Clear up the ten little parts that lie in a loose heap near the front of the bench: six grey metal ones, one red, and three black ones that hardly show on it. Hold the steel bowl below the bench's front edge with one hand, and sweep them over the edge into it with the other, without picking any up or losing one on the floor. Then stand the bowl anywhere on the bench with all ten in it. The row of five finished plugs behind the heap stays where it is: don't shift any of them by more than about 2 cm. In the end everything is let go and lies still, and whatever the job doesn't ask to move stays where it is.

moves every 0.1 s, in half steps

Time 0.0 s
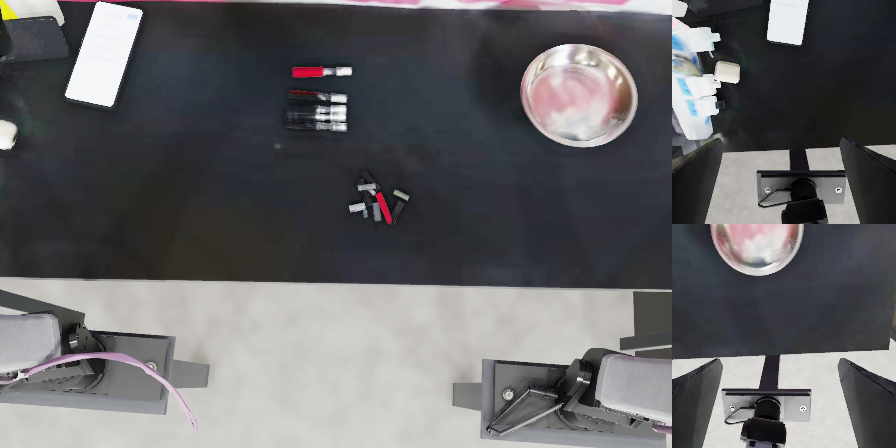C577 R591644316501589546600502493087 L414642329503587550600500493087

R494512500498494496460 L516510499504508498460
R486526501498486492460 L532520500506518496460
R478542503497476484472 L558528499512532491460
R472546499499468478494 L578526496517544487460
R470542493501462474500 L588530492519550485461
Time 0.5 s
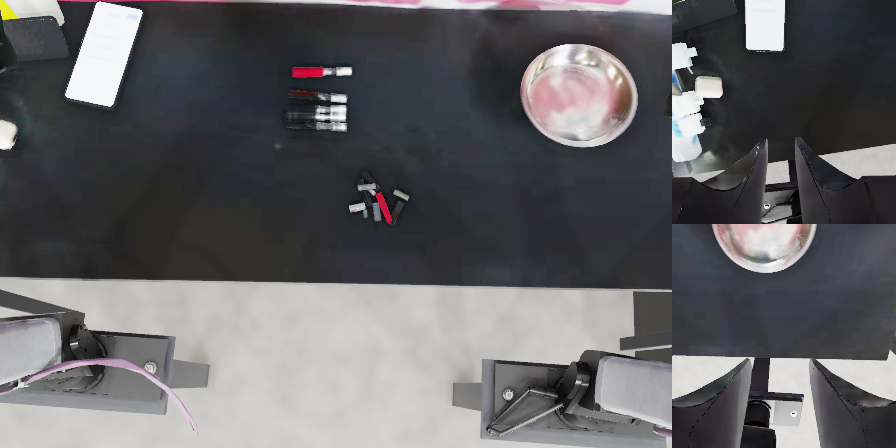C577 R587654317500591541600497505043 L421649329513585551598497480010

R472542493501462472500 L592532494521552485481
R474544495501462472500 L592534494519554485500
R476546495499462472500 L592534492519554485500
R478546495499462472500 L592534492519554483500
R478544497501462472500 L594532489519554483500
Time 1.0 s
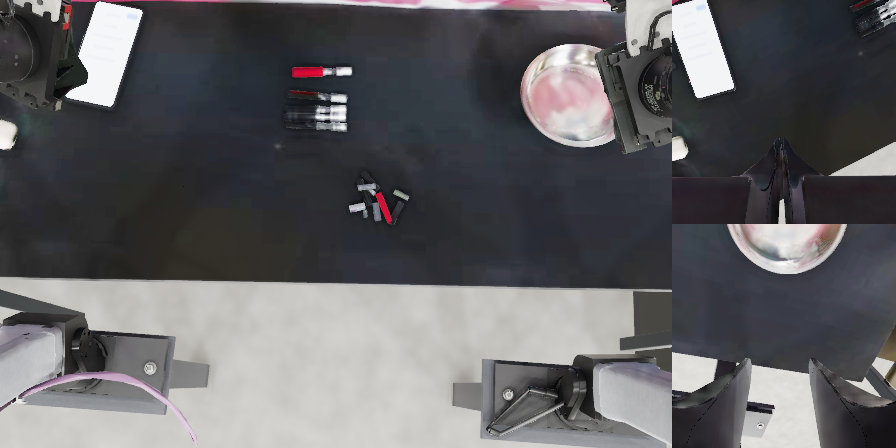C577 R580665317504592538594484529043 L436658330534578553588493453000

R478544499501462472500 L594532489517556483500
R478542499501462472500 L594532487517556483500
R480544501501462474500 L594532487519556483500
R484544503501462474500 L591532486519556483500
R488544507499462474500 L591530486519556483500
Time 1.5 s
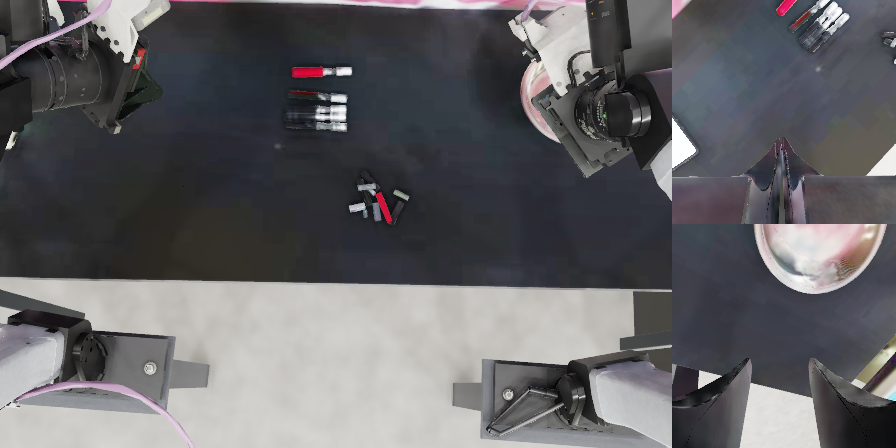C577 R574679318508593537581472552043 L453669329557568545568492427000

R490544510499460472500 L591530486519554483500
R493550514499460472500 L591534486519556483500
R497556514495460472500 L589542484515556485500
R501560516493460470500 L589544484515556485500
R505560520493460470500 L589542484515556485500
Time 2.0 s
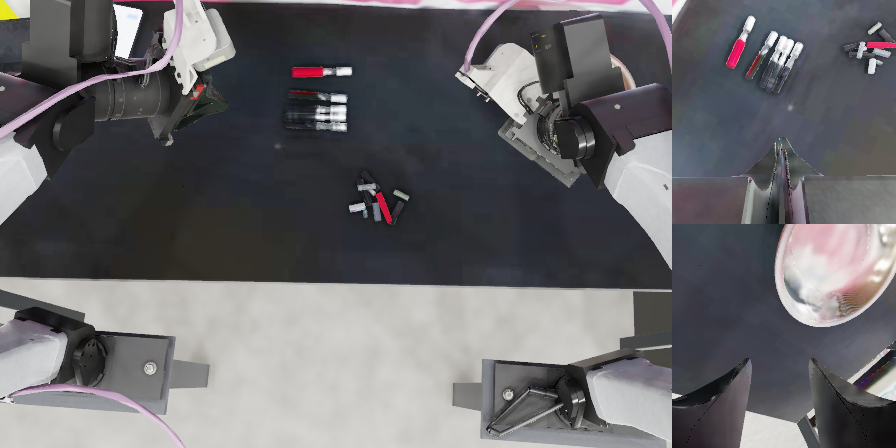C577 R572691321513591538558462572043 L472678329577557530538498407000

R507554520493460472500 L581538482513552485500
R511548517493464474500 L575534482513548485500
R509534514495470480500 L557522483511538487500
R507522512495478484500 L541512484508530490500
R502510508498484490500 L525502487506520492500
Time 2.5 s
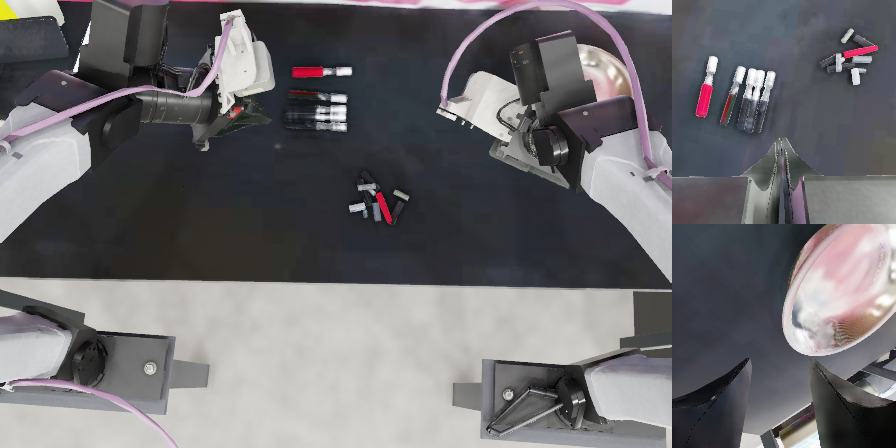C577 R573700324517591537540459582043 L482685328585551515517501401000

R500504506500490494500 L519496489506514494500
R500500504502494496500 L516494491506512494500
L512496491504510496500
L512496491504508496500
L510496494502508496500
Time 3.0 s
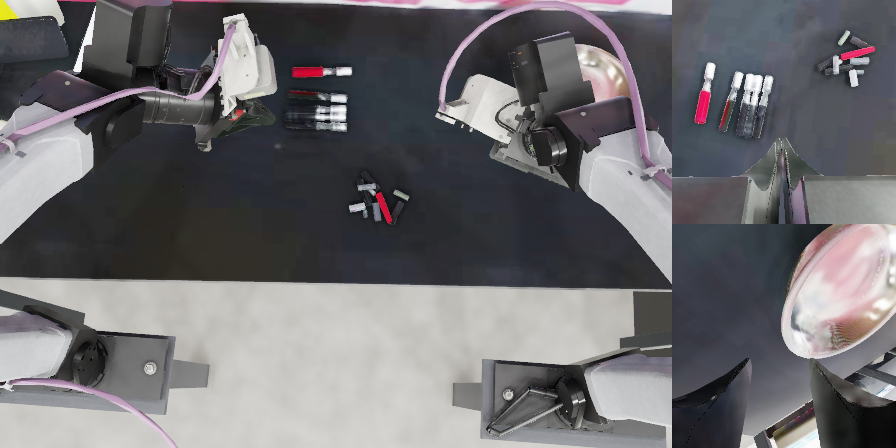C577 R573700324517591537538459583043 L483685327585550514515502401000

L510496494502508496500
L510494494502508496500
L510496494502508496500
L510496494502508496500
L510496494502508496500
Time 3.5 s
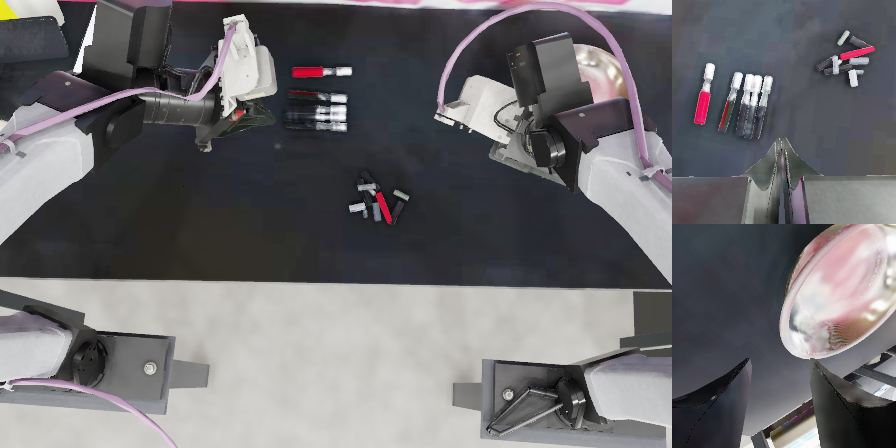C577 R573700324518591538536458583043 L483685327586550514514503401000

L510496494502508496500
L510496494502508496500
L508496496502506496500
L506496498
L504496498
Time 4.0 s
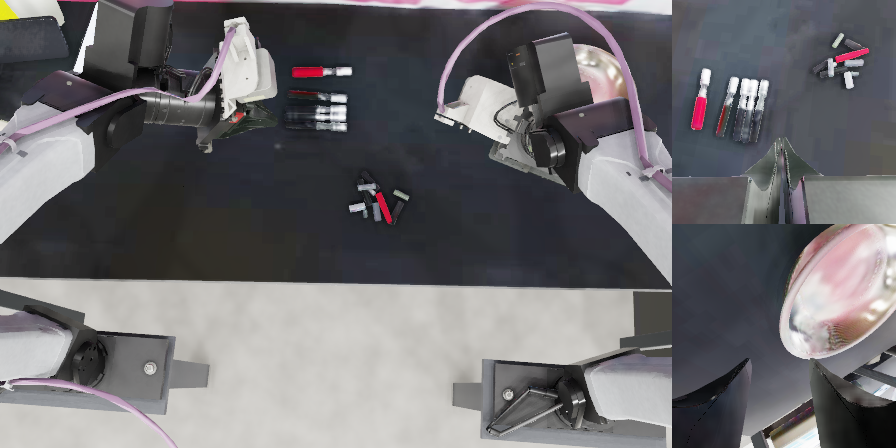C577 R573700324518591538536458583043 L484685327587549512512503401000

L504498500
L504498500
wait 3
R507524514
R513548529
R517562525
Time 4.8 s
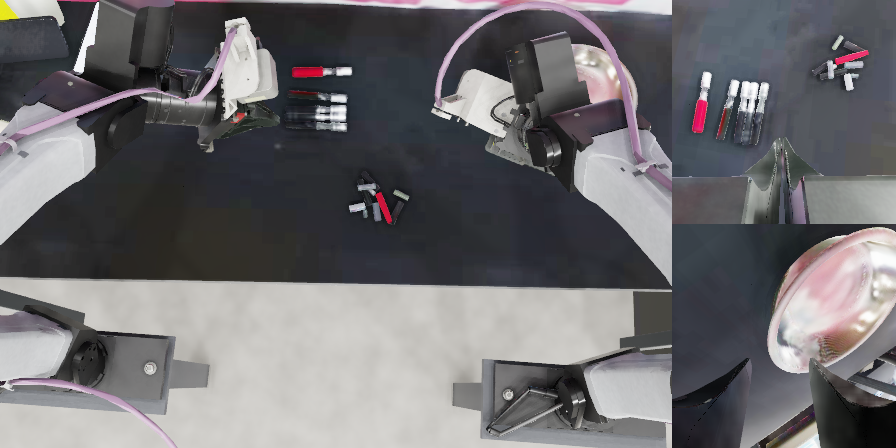C577 R573703329517589542536455582043 L485684327587548512511503401000

R521566513490500498500
R514546505490500500500
R510532506492500500500
R506522502
R506516502
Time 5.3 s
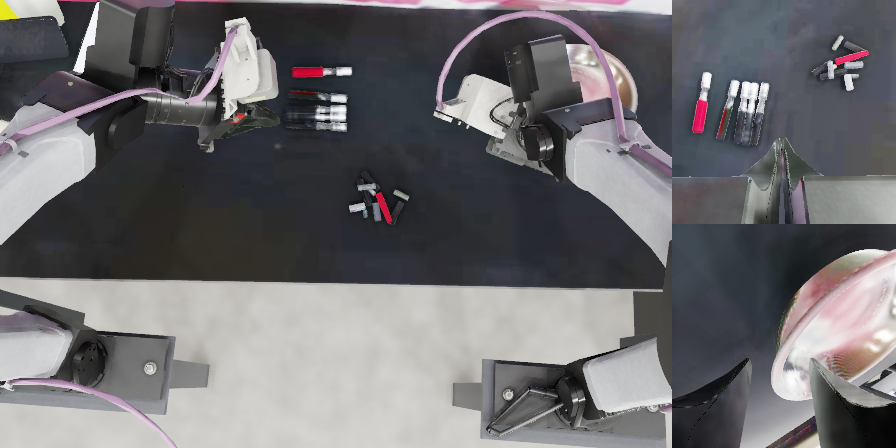C577 R575710330519590539535456583043 L485684327587548512511503401000

R506512500
R506510500
R504512498
R504512500
R504510498
R504512498
R504510498
R504510498
R504510500
R504510500
R504510498
R506516502496500502460
R506522504496500502460
R506522502496502502477
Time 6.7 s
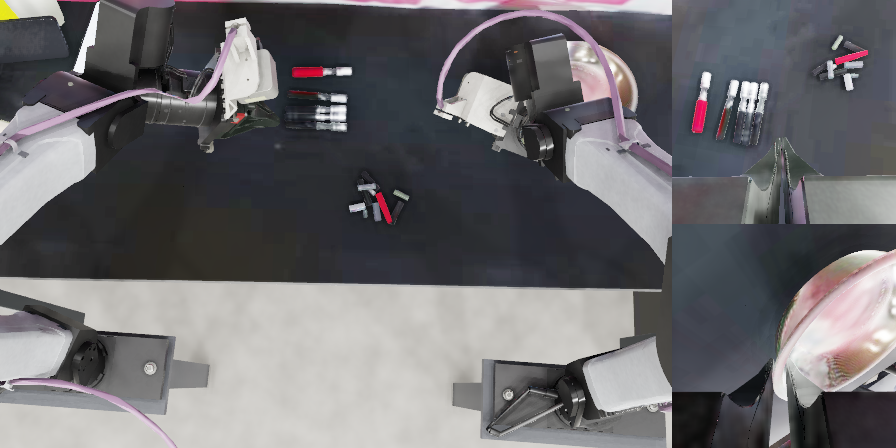C577 R575710332519589541535455582008 L485684327587548511511503401000

R506522496494502502492
R506500492492502502492
R505480488492502502492
R503446488494502502492
R502416494
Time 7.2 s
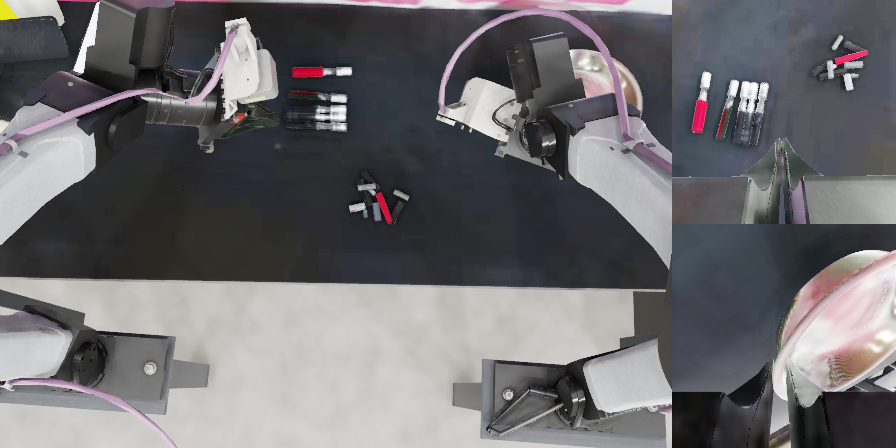C577 R576708327520592534534461586009 L485684327587548511511503401000

R496402492506502506492
R490398490514502507492
R489434473514502507492
R488472465512502507492
R492498464506504506492
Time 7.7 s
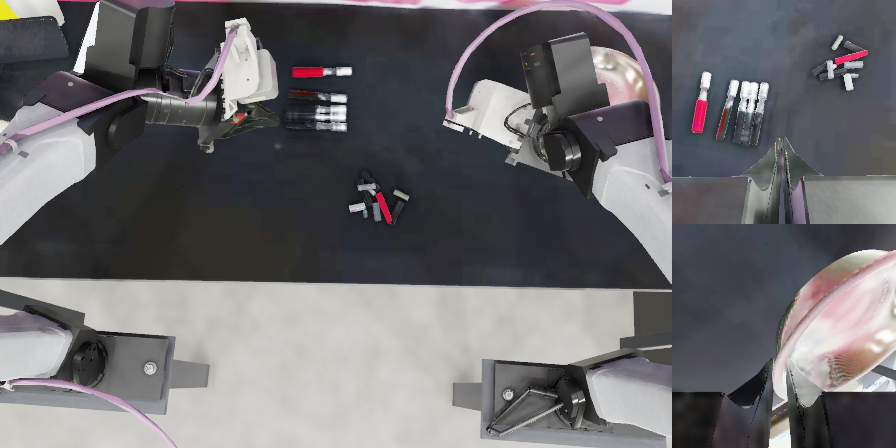C577 R575696321518591537533459585009 L485684327587548511511503401000

R496510468502506504492
R497502486504506504492
R498494496506506504492
R500488502506506502492
R500490502506504502492
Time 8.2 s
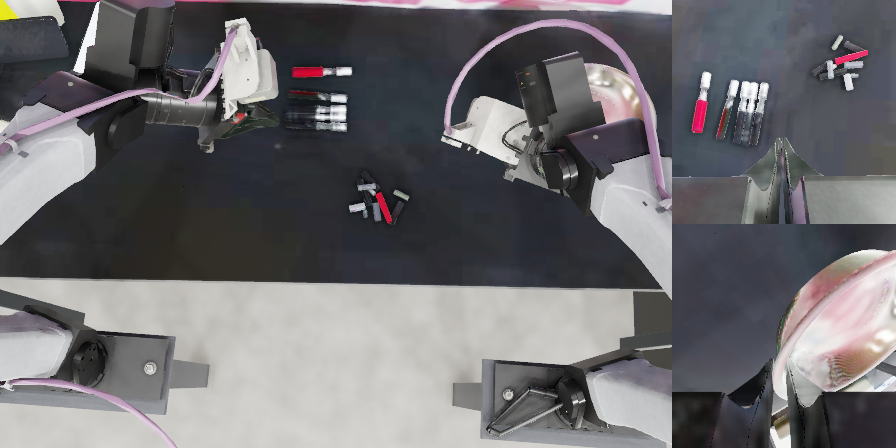C577 R575699318518592536534460585009 L485684327587548511511503401000

R500490502506504502492
R500490502506504502492
R500488504504504502492
R500488504506504502492
R500488504506504502492
R502488504504504502492
R502488504504504502492
R500488504506504502492
R500488504506504502492
R483488483504502502492
R466488460504498502492
